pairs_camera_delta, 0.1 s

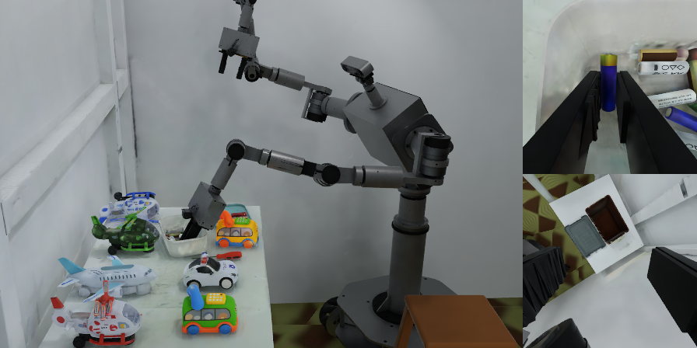R -121 -397 2237, -28 94 20, -86 -34 38, 72. L -213 192 1616, -49 86 14, -32 -32 89, 13. Camera 766, 0 -94 -34

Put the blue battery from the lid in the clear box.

R: rotation rx=+0.1 ry=+0.1 rz=+0.0 | L: position x=+0 y=+0 z=+0 rotation rx=+0.0 ry=+0.1 rz=+0.0 grip=+13
